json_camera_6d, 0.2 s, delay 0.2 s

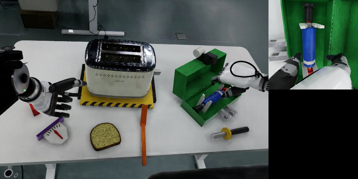R 316 0 832, -25 47 85, -57 -78 27, 45, tips 25 124 186, 28 185 203, 3 129 154, -17 138 147, -37 148 142. L -147 6 630, 75 -17 64, -46 56 69, 44, tips -27 98 198, -31 176 207, -4 124 152, 14 136 145, 32 148 139. Camera 690, 12 -63 -77
{"right": {"position": [0.316, 0.000, 0.832], "rotation": [-0.783, 0.418, -0.461, -0.571, -0.776, 0.266], "gripper": 0.045, "thumb": [0.025, 0.124, 0.186], "index": [0.028, 0.185, 0.203], "middle": [0.003, 0.129, 0.154], "ring": [-0.017, 0.138, 0.147], "little": [-0.037, 0.148, 0.142]}, "left": {"position": [-0.147, 0.006, 0.630], "rotation": [0.473, 0.811, -0.344, -0.463, 0.560, 0.687], "gripper": 0.044, "thumb": [-0.027, 0.098, 0.198], "index": [-0.031, 0.176, 0.207], "middle": [-0.004, 0.124, 0.152], "ring": [0.014, 0.136, 0.145], "little": [0.032, 0.148, 0.139]}}

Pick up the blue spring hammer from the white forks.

{"right": {"position": [0.312, 0.026, 0.864], "rotation": [-0.789, 0.415, -0.453, -0.566, -0.776, 0.277], "gripper": 0.050, "thumb": [0.025, 0.124, 0.186], "index": [0.028, 0.184, 0.203], "middle": [0.003, 0.129, 0.154], "ring": [-0.017, 0.138, 0.147], "little": [-0.037, 0.148, 0.142]}, "left": {"position": [-0.147, 0.006, 0.630], "rotation": [0.472, 0.812, -0.344, -0.463, 0.560, 0.687], "gripper": 0.044, "thumb": [-0.027, 0.098, 0.198], "index": [-0.031, 0.176, 0.207], "middle": [-0.004, 0.124, 0.152], "ring": [0.014, 0.136, 0.145], "little": [0.032, 0.148, 0.139]}}
